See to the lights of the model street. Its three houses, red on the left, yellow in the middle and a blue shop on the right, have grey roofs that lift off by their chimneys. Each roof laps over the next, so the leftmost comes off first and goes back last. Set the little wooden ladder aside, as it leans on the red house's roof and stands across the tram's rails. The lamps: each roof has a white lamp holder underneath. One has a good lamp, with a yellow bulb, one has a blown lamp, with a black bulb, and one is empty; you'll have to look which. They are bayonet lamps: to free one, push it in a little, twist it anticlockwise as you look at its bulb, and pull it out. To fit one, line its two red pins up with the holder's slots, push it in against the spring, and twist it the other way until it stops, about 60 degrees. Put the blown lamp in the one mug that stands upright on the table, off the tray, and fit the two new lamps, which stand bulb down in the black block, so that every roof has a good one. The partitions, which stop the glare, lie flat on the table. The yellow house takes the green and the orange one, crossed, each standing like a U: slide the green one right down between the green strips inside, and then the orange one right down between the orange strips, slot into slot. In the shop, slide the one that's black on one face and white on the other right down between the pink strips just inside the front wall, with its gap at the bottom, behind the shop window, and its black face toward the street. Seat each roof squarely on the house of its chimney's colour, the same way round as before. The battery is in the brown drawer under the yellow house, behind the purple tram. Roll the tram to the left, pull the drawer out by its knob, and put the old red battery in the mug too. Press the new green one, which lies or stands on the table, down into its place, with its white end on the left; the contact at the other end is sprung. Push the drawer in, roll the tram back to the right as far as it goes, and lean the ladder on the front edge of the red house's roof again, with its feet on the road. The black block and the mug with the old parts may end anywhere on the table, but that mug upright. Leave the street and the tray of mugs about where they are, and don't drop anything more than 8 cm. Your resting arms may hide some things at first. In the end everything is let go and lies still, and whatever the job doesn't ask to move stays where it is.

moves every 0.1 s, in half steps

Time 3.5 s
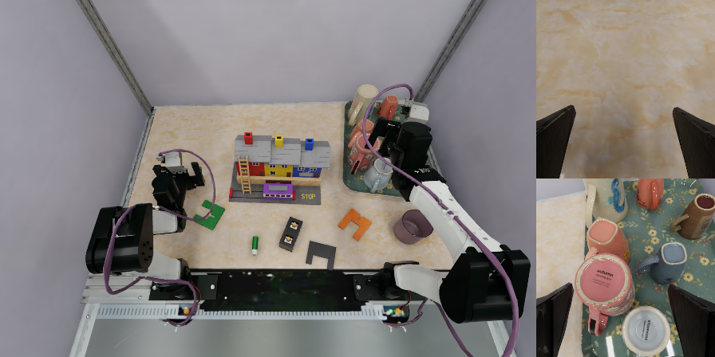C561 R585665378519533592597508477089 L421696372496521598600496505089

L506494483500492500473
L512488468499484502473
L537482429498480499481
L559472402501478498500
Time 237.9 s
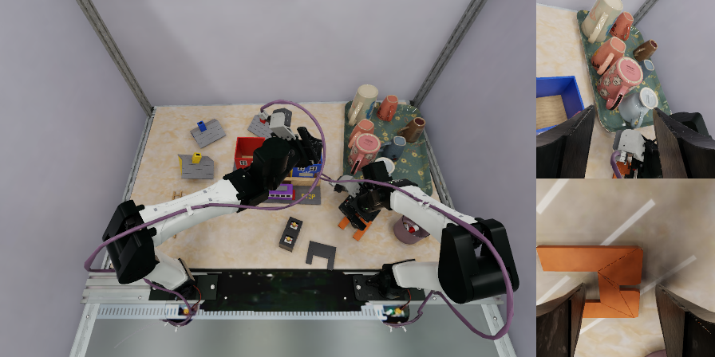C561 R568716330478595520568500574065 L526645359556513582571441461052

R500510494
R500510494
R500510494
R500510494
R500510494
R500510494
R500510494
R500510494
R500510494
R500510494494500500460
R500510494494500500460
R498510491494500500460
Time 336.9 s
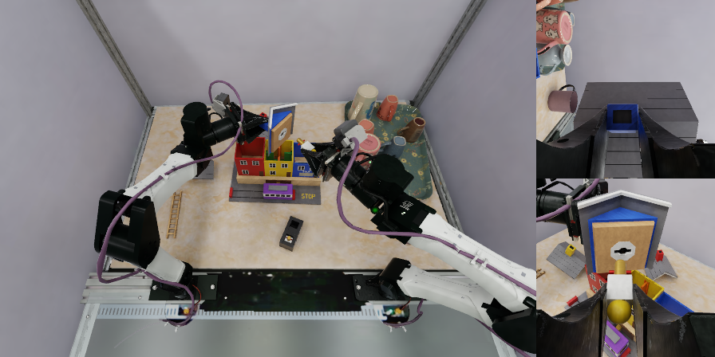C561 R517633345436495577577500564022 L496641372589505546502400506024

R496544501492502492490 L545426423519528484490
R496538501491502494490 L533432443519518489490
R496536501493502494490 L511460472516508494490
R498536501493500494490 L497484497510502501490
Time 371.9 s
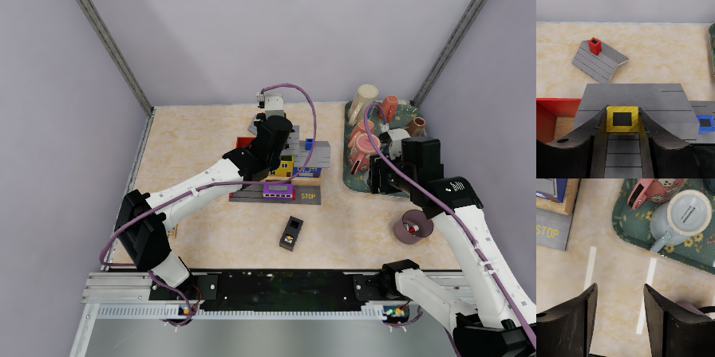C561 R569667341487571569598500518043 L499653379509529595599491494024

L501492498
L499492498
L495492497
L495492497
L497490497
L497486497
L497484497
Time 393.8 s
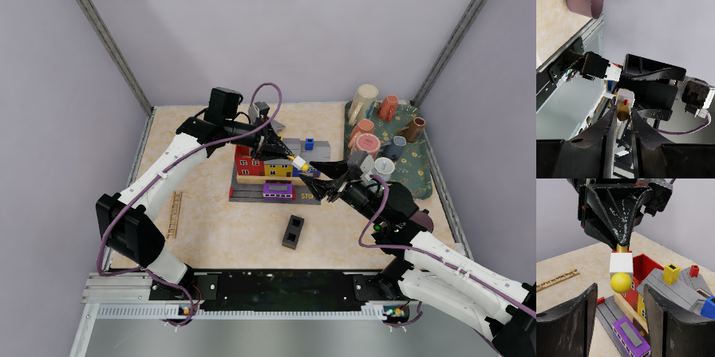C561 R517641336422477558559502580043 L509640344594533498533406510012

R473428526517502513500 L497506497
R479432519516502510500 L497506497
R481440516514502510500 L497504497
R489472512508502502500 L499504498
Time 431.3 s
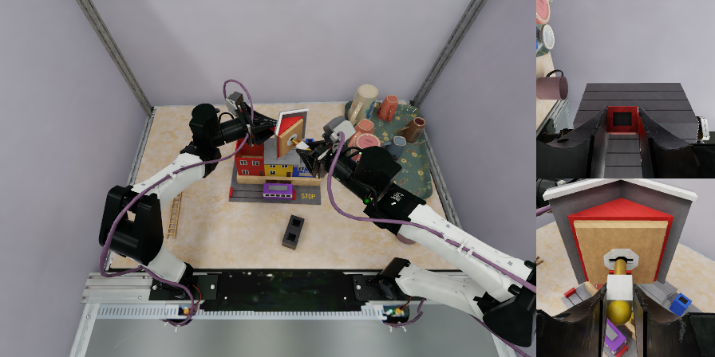C561 R515638349433502574574499567022 L504638367593498536498400501024

L529498475500510500490
L524498479500508500490
L522498479500508500490
L520498480500506500490
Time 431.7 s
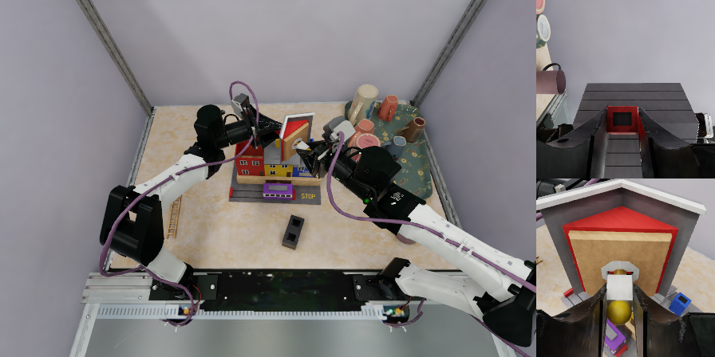C561 R515638350433502574574499567022 L506638365594498533498400501024

L520498480500506500490
L522498479500508500490
L525498474500510500490
L526498472500510500490
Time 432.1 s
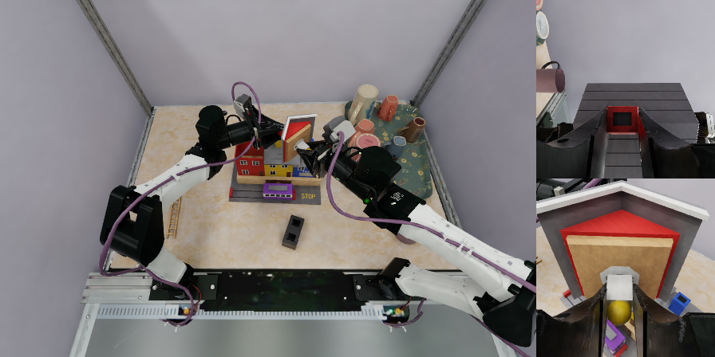C561 R515638350433502574574499567022 L508638364595498532498400501024

L526498472502510501490
L528498470500512500490
L518498478500508500490
R499498498 L507498487502506501490
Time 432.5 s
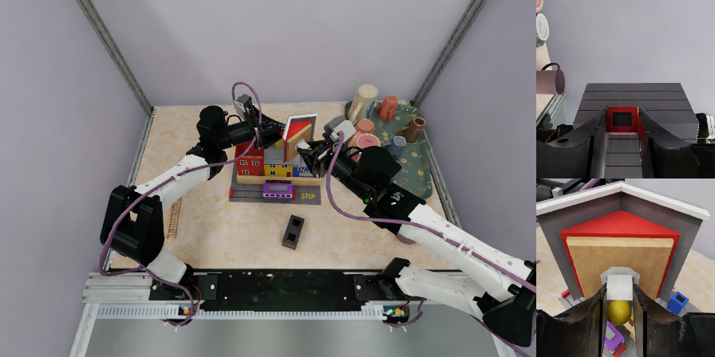C561 R515638350434502575575499566022 L508639364595498533498400501024

R497498497 L507498487502506501490
R499498498 L508498486502506501490
R499498498 L508498486502506501490
R497498497 L508498486502506501490
R497498495 L508498486502508501490
R499498498 L508498486502508501490
R499498498 L508498486500506500490
R497498497 L508498486502506501490
R497498497 L508498486502506501490
R497498497 L508498486502506501490
R499498498 L508498486500506500490
R499498498 L508498486502506501490
R499498498 L508498486502506501490
R497494495484494521490 L508498486502506501490
R496492493467492539490 L508498486502506501490
R496482493450490566490 L508498486500506500490
R494472492437492583490 L507498487500506500490
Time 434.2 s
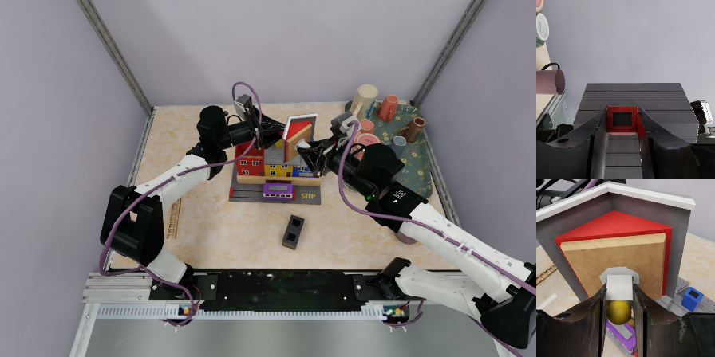C561 R516638350433502574573514567022 L508639364595498533498400501024

R496468493433492590490 L505498487502506501490
R495464495432494594490 L505498487502506501490
R497464495432496594490 L505498489502506501490
R499464498435496593490 L505498489
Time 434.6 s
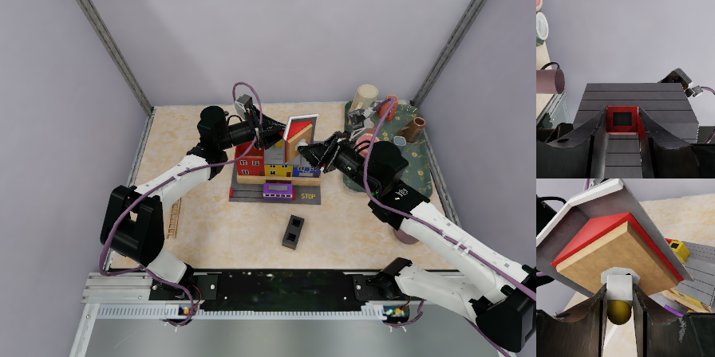C561 R516638350433502574557566550022 L509639364595498532498400501024

R500466500444498581490 L505498489
R500468500455498569490 L503498490
R501472502473500549490 L503498490
R501474502487500534490 L503498490
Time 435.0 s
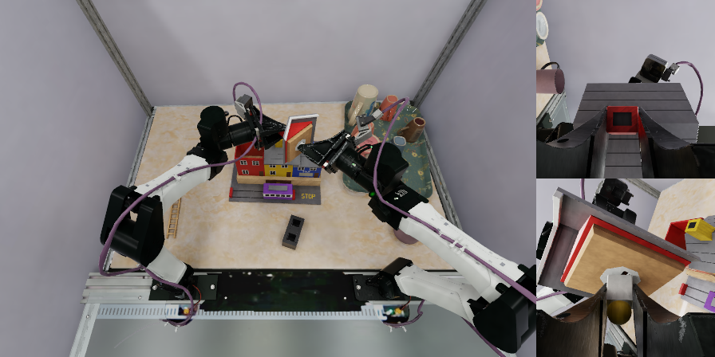C561 R516638350433503574538587531022 L509639363595498532498400501024

R498484501493502521490 L503498490
R494494500490504514490 L503498490
R496492501492504514490 L503496490
R498492501492504514490 L503494490
R498492501492504514490 L503496490
R497492503493504513490 L503494490502506499490
R498490501493504513490 L503494490504506499490
R498490501493504513490 L503494490504506499490
R497490503493504513490 L503494490504506499490
R497492503493504513490 L503494490504506499490
R498490501493504513490 L503494490504506499490
R498490501493504513490 L503494490504504499490
R498490501493504513490 L503494490504504499490
R498490501493504513490 L503494490
R497490503493504513490 L503494490
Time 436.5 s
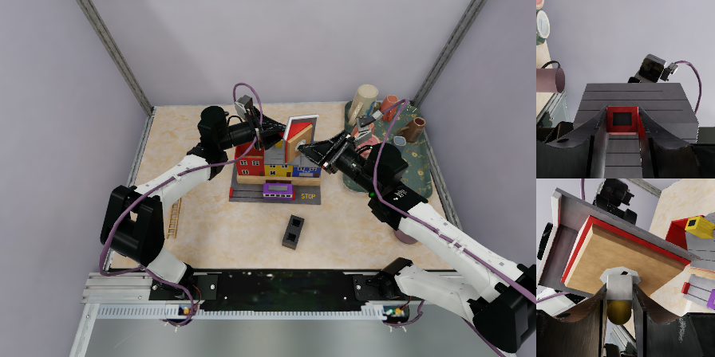C561 R516639350433503574536589529022 L509639363595499532498400503024

R497492503493504513521 L503494490
R499492502495504511521 L503494490504504499490
R499492502495504511520 L503494490504504499490
R501504504 L501494498
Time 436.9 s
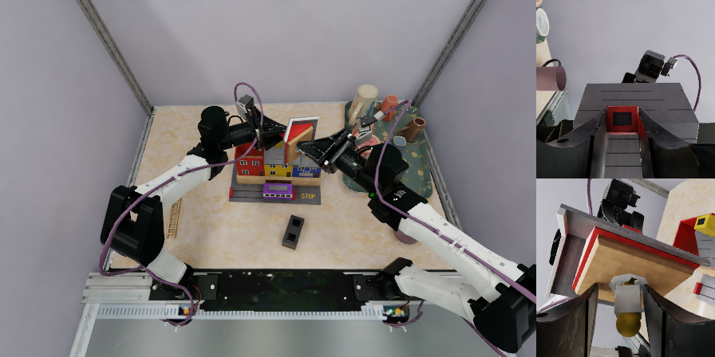C561 R516637350433501575530592526042 L509639363595499530498400500024

R501506504 L501496498
R501508504 L501496498
R501508504
R501510504502502494500
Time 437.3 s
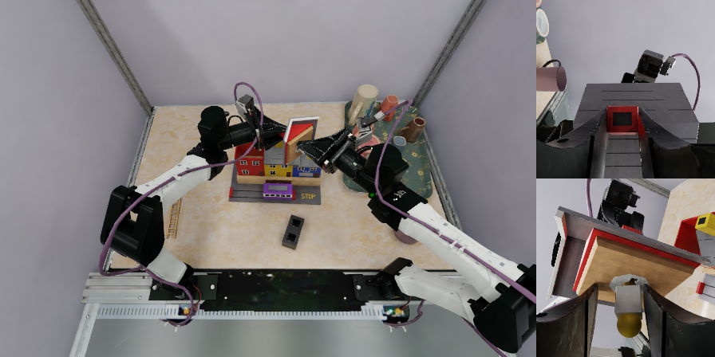C561 R516636350434501575529592525042 L509639362595498530498400500024

R501510504502502494500
R511500490505502495500
R520490478507500498500
R534496463505498495500 L499502502498500501490
R545506452502496494500 L497508510497496503490
R550510441502496494500 L479538517494476517490
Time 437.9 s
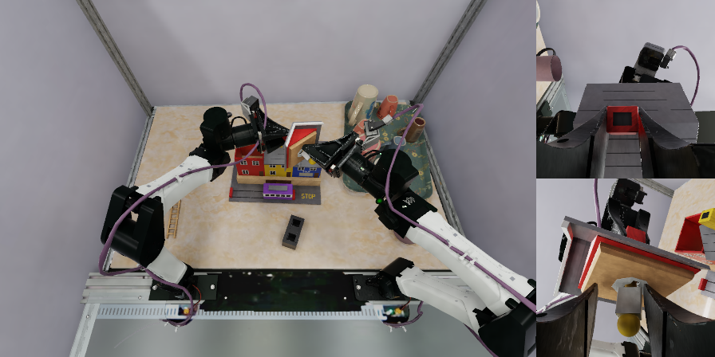C561 R520634345434498575528592527042 L511638358597497523497400500024

R556516436500496492500 L463568530491454529490
R547522440500496492500 L432562509509432546490
R538536450495496488500 L410538487528422559490
R524556471489498485500 L383504482552418571490
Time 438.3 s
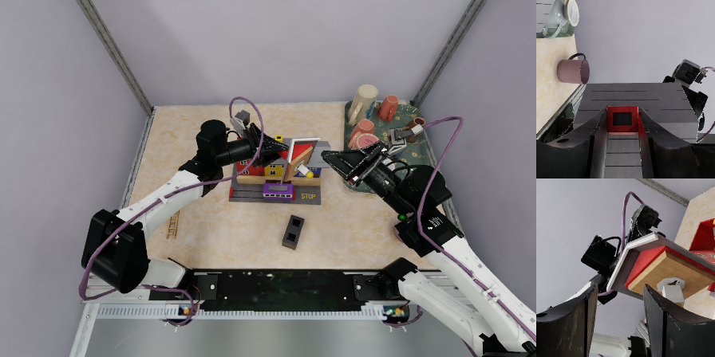C561 R528626335434488574523591535042 L506644350591512539515401497024

R517566484486498484500 L363484494566416579490
R511564490486498484500 L353478532569414586490
R507560496486498484500 L352486563561410590490
R498568508482500483500 L363510599551412600490
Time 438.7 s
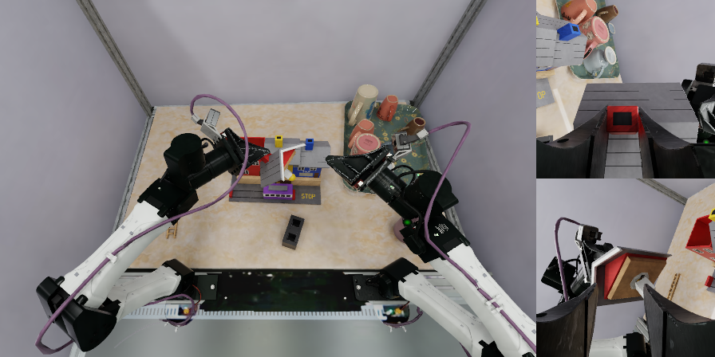C561 R530628333434489574524591534042 L492635345571517568547417471024

R492576516480502480500 L370514619545416605490
R492572516480502482500 L377514631543418606490
R495566513484502483500 L385514640541420606490
R497562510486502484500 L403528644539424599490
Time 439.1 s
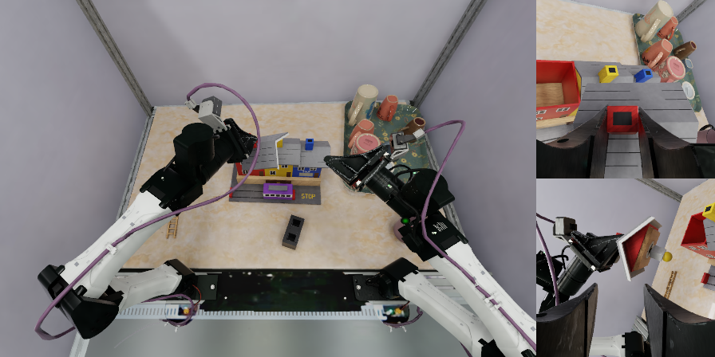C561 R529630334434492575525591532042 L483638359542527587584452474024

R498556506488502484500 L417530646538428592490
R498556506488502484500 L438540627529440573490
R498556506488502484500 L454546608520452557490
R499554504488502484500 L460534576511464536490
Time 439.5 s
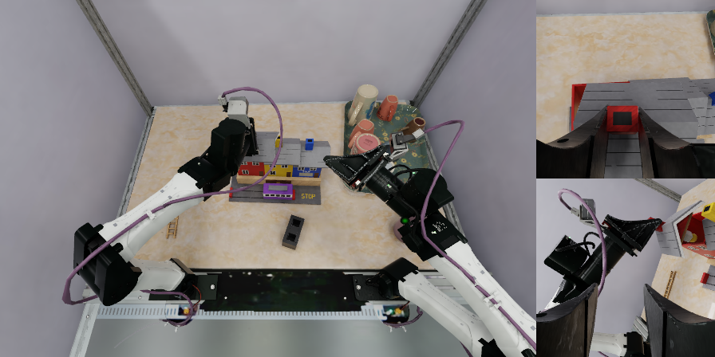C561 R529630334434492575525592532042 L482652373519532593598487484024

R499554504488502484500 L462524558507470522490
R499554504488500484500 L462510544507474514490
R498554506489500485500 L461512538503474513490
R498552506489500485500 L450492533506476510490
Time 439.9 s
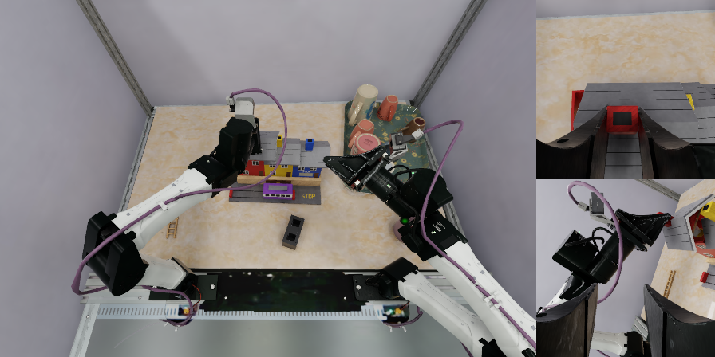C561 R529630334434493575525592531042 L483655376517531593599491486024

R499550504489500485500 L441474530507478504490
R501550504489500487500 L442474526507478504490
R501550504489500485500 L444474525507480506490
R501550504489500485500 L444474525507478506490
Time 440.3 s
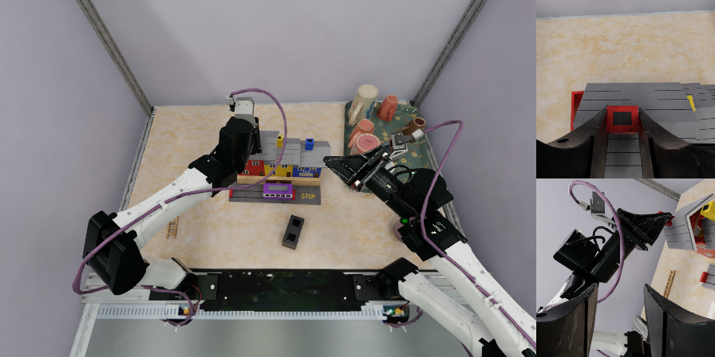C561 R529630334434493575525592531042 L483655377517531593598490485024

R499550504489500485500 L445474523507478506490
R498550501489500487500 L445474523507478506490
R499550502489500485500 L445474523507478506490
R501550504489500485500 L445474523507478506490
R499550504489500485500 L445474523507478506490
R499552504489500485500 L445474523507478506490
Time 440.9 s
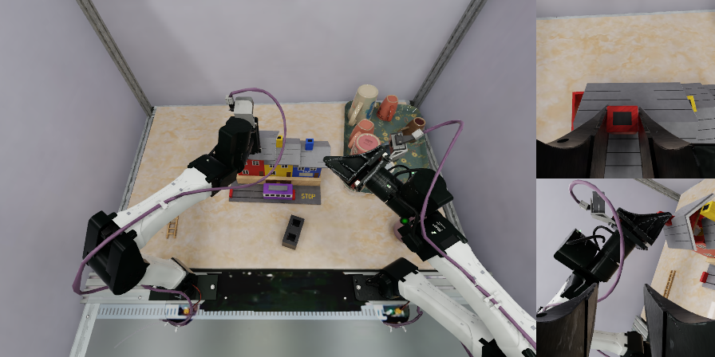C561 R529630334434493575525592531042 L482655377517532593599491486024

R499550504489500485500 L449474520507478506490
R501550504489500485500 L458472518507480504490
R499550504489500485500 L461472517507480504490
R499550504489500485500 L461472517509480504490
R499550504489500485500 L461472517509480504490
R501550504489500485500 L461472517507480504490
R501550504489500485500 L461472517509480504490
R499550504489500485500 L461472517509480504490
R499550502489500485500 L461472517509480504490
R499550502489500485500 L461472517507480504490
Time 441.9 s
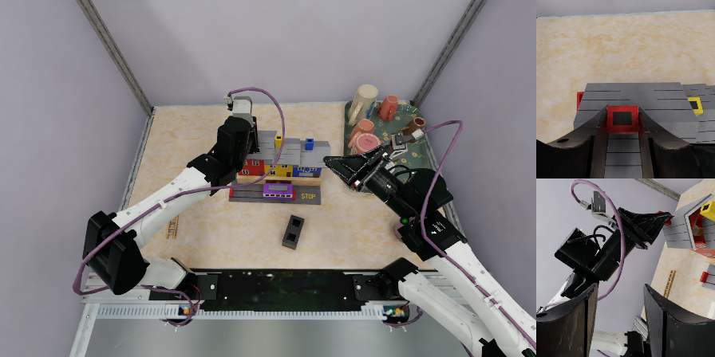C561 R529630334434493575525592531042 L481655378516532593599491487024

R501550504489500485500 L461472517507480504490
R499550504489500485500 L463472515508482502490
R499550504489500485500 L465478516508484502490
R499550504489500485500 L465480514505484503490
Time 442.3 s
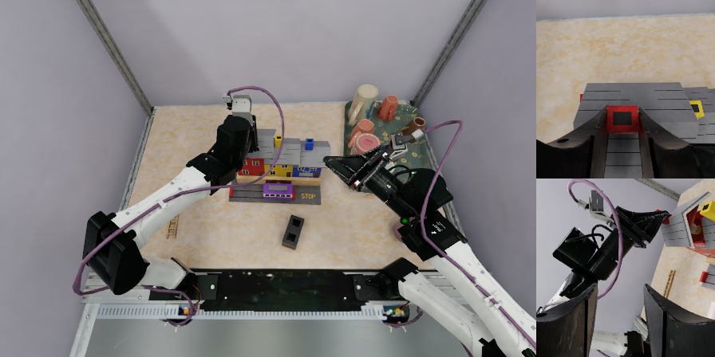C561 R529630334434493575525592531042 L480654378514531594599492487024

R501550504489500485500 L465480514506484502490
R501550504489500485500 L468480512506484502490
R499550504489500485500 L468480512506484502490
R499550502489500485500 L468480512506484502490
R499548502489500487500 L468480512506484502490
R501548504489500485500 L468480512506484502490
R499550504489500485500 L470482511506486502490
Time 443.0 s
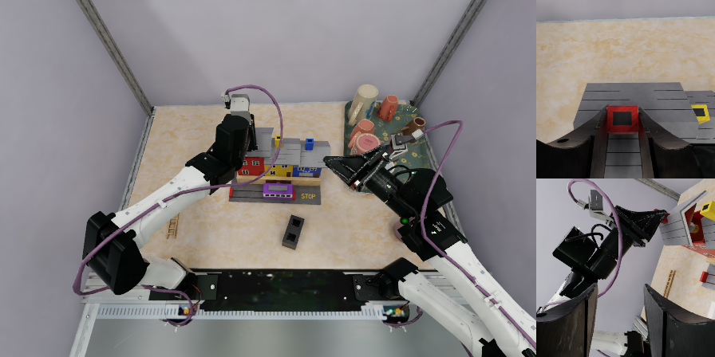C561 R529630334434493575525592531042 L478654379511530595599492491024

R499550504489500485500 L477484509504490501490
R499548504491500487500 L489490503504494501490
R501548504491500485500 L496492501
R499550504489500485500 L498494499
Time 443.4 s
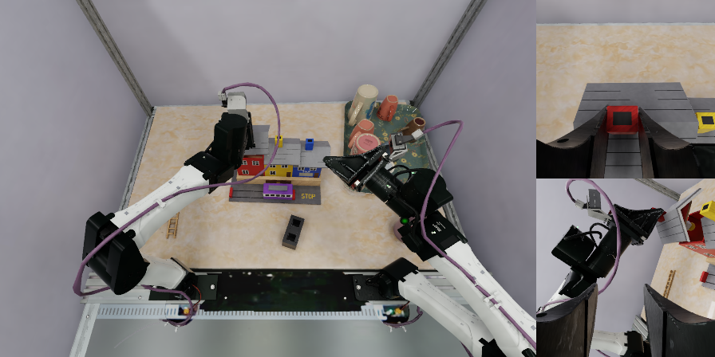C561 R529630334434493575525592531042 L476653380508530595600493494024

R499548504489500485500 L498494499
R499550504489500485500 L500494500
R501548504491500485500 L500494500
R501548504491500485500 L500494500
R499548504491500485500 L500494500
R499548502491500487500 L500494500
R499548502491500485500 L500494500
R501548504491500485500 L500494500
R498550506489500485500 L500494500
R498550506489500485500 L502496501
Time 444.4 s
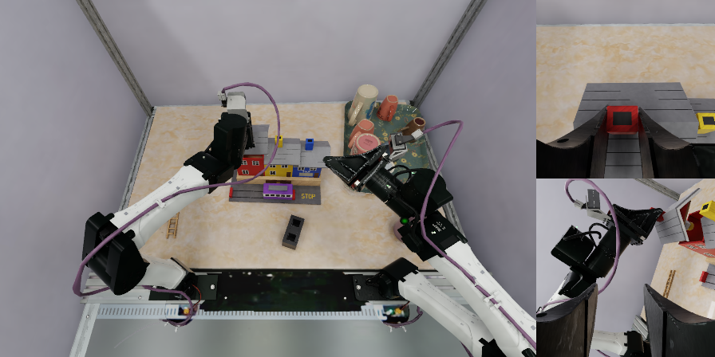C561 R529631334434493575525592531042 L476652380507529595600494494024

R500500500500500500500 L500500500
R500500500 L500500500
hold
R499512502
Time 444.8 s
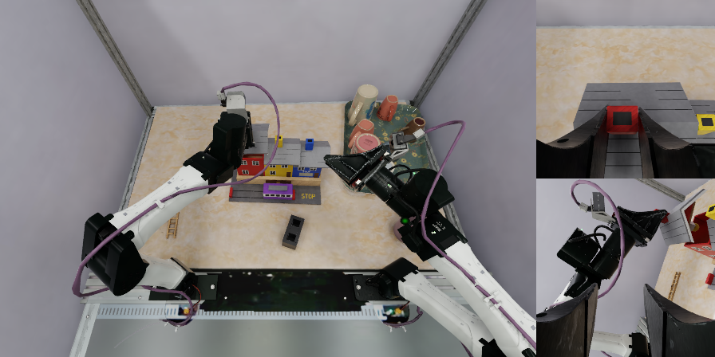C561 R529629334434491575523592531042 L476652380507528596600493494024

R499516504498500493500 L500504500
R499520504496500491500 L500504500
R499522504496500491500 L500504500
R499520502498500491500 L500502500
R499520502498500491500
R499520502498500491500
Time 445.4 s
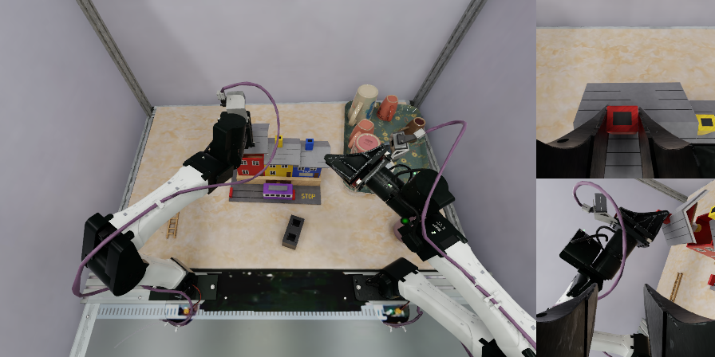C561 R529628334434490575522592532042 L476651380507528596600493494024

R499522504496500491500
R499522502496500491500
R499524504496500491500
R499522502496500491500
R499524504497500489500
R499522502497500489500
R499522502497500489500
R499522502497500489500
R499522502497500489500
R499522504497500489500
R499522502498500491500
R499518502498500491500
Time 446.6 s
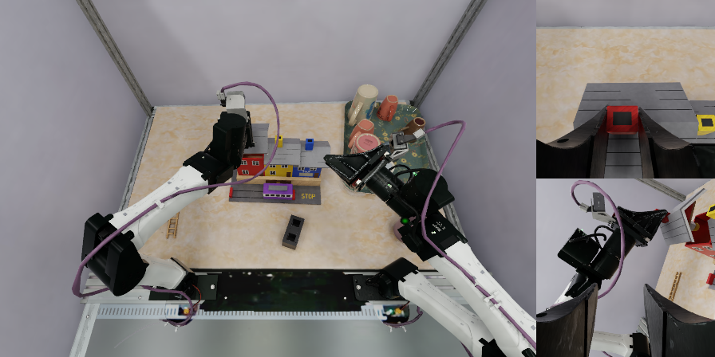C561 R529629334434491575522592531042 L476651380507528596600493494024

R499516502498500491500
R499516502498500491500
R499514502498500493500
R500514500500500494500
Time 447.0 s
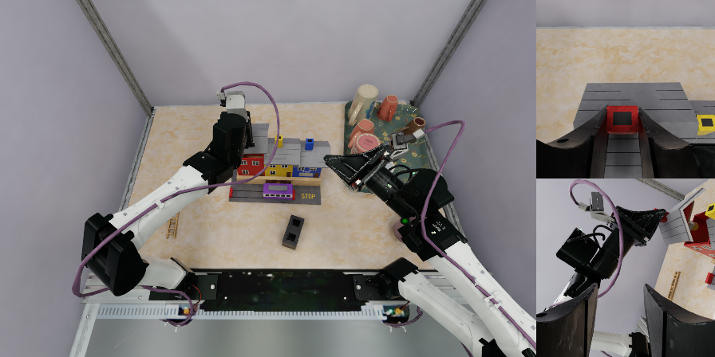C561 R529629334434491575523592531042 L476651380507528596600493494024

R500512500500500494500
R499512502500500494500
R499514502500500494500
R499514502500500494500
R500512500500500494500
R499512502500500494500
R499514502500500494500
R499514502500500494500
R500512500500500494500
R500510500
R500504500501500498500
R499502502
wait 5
R500516500500500492500 L502502501
R501530502503502482500 L504504501
R501544502499502479500 L504502501
R501554502495502478500 L504502501
R501550502494502482500 L504502501
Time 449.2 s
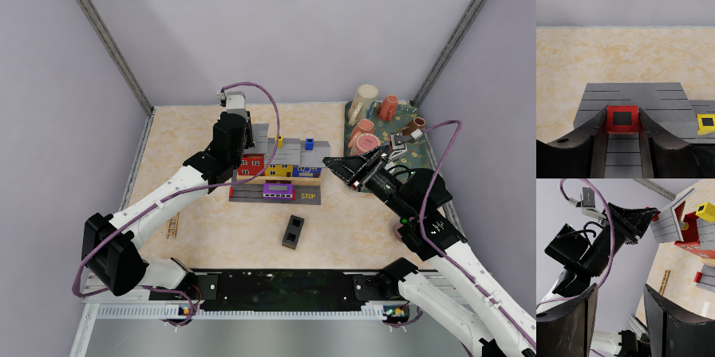C561 R529632335434495575529590532042 L476652380507528596600493494024

R501548504493502486500 L504502501
R499538502489500493500 L504504501
R499532502486500498500 L504504501
R499530502488500499500 L504502501
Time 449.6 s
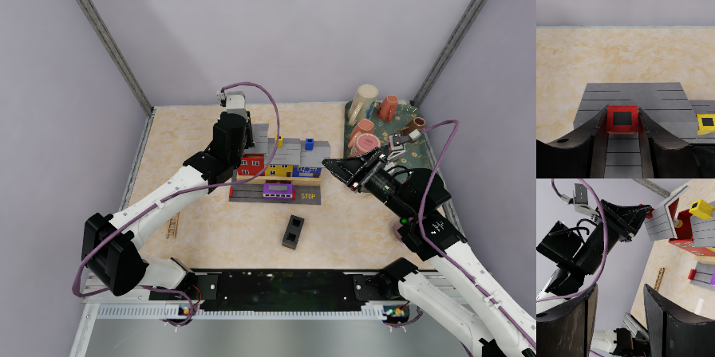C561 R529633335434497575531590531042 L476652380507528596600493494024

R500528500489500501500 L504502501
R498526499490500499500 L504502501
R498526499490500499500 L504502501
R498528501490500499500 L504502501
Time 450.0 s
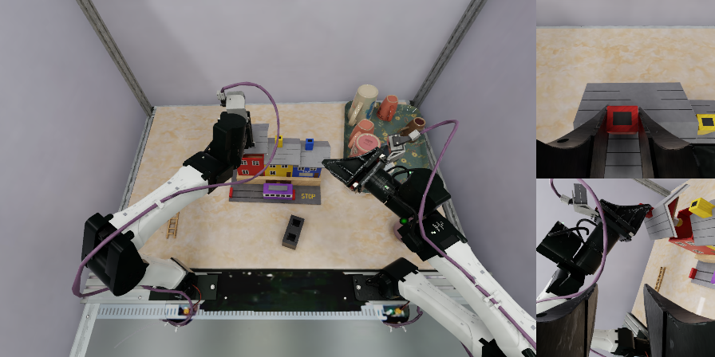C561 R529633335434497575530590530042 L476652380507528596600493494024

R499526502492500498500 L504502501
R499526502492500498500 L504502501
R499526502492500498500
R499526502492500498500
R500526500492500498500
R500526500492500498500
R498526499492500498500
R498526501492500498500
R499526502492500498500
R499526502492500498500
R499526502492500498500
R498526499492500498500
R500526500492500498500
R499526502492500498500
R499526502492500498500
R499526502492500498500
R498526499492500498500
R498526499492500498500
R498526499492500498500
R499526502492500498500
R499526502492500498500
R499526502492500498500
R499526502492500498500
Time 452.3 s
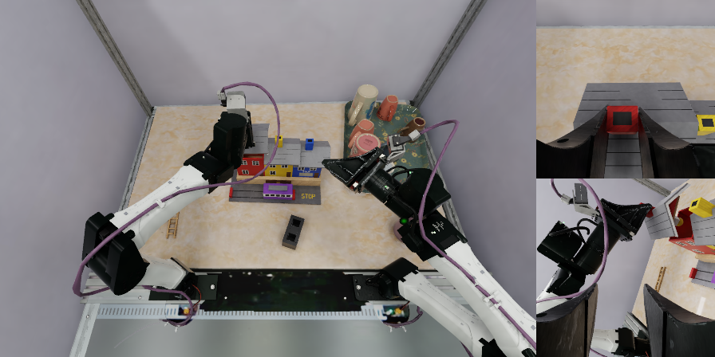C561 R529634335434497575530590530042 L476652380507528596600493494024

R500526500492500498500
R500522500492500498500
R500516500
R500510500
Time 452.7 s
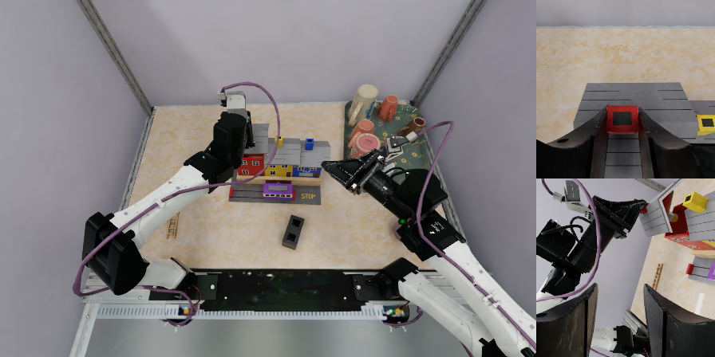C561 R529636335434500575531591527042 L476652380507528596600493494024

R500506500
R498506499
R498506499
R498506499
R500504500
R500504500
R500504500
R500504500
R502504501
R502504501
R500504500
R498504499
R498504499 L501524502495500505490
R502504501 L505546505490500508490
L508566510485500511490
L509576513482500512490
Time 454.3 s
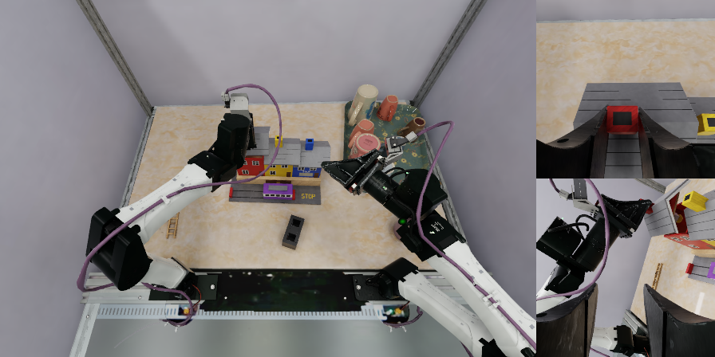C561 R529636335434500575531591527042 L477657381506532594600496495024

R498504499 L508574510482500512490
R498504499 L506566508485500511490
R498504499 L505554503487500509490
L503546503490500508490
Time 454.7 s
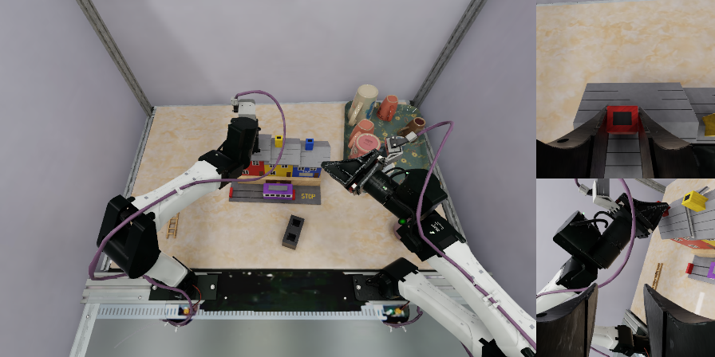C561 R529636335434500575531591527042 L478665383505538592600500495024

L502542501490500508490
L501550502490500508490
L501554502487500509490
L503560503487500509490
L502542501490502506490
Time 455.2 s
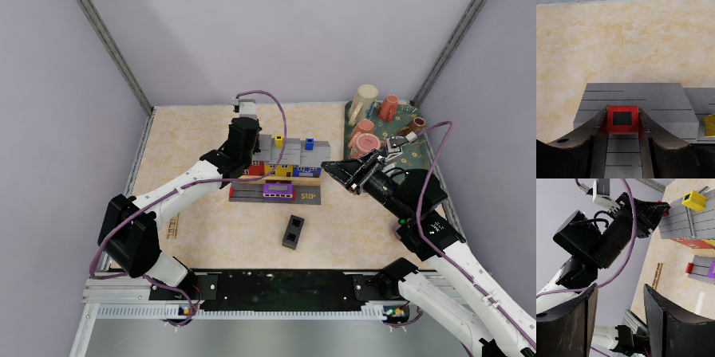C561 R529636335434501575531591527042 L479666383504538592600501495024

L501526498493502502490
L501526498493502502490
L501528498493502502490
L501528498493502502490
L501528498493502502490
L501528498493502502490
L501528498493502502490
L501528498493502502490
L501526498493502502490
L499526498493502504490
L499526498493502502490
L499526498493502504490
L499526498493502504490
L499526498493502502490
L499526498493502502490
L499526498493502502514
L499526498493502504509
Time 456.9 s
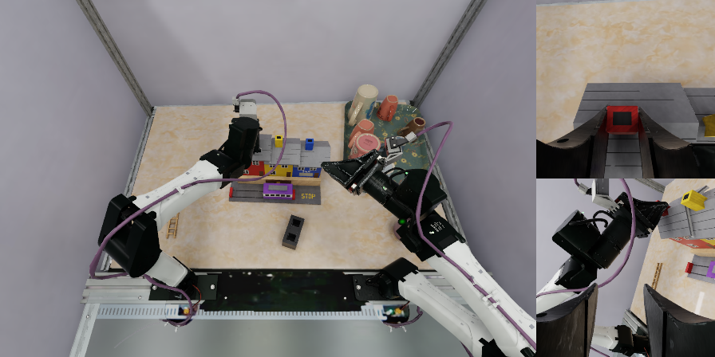C561 R529637335434501575531591526042 L479666383504539592600501495029

L499526498493502504508
L496518493495500505500
L491510487495500505500
L491510485495500505500
L491510487495500505500
L491510485495500505500
L491510485495500505500
L491510485495500505500
L491510487495500505500
L491510487495500505500
L491510487495500505500
L491510487495500505500
L491510485495500505500
L491510487495500505500
L493510488495500505500
L493510488495500505500
L491510487495500505500
L491510487495500505500
L493510488495500505500
L493510488495500505500
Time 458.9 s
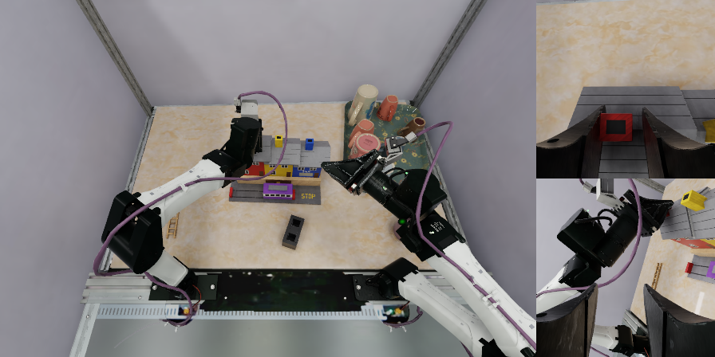C561 R529637335434501575531591526042 L480667384505539592600500495033

L488488482500500500514
L485466480505500497514
L480434472510500492510
L477406467518500488500
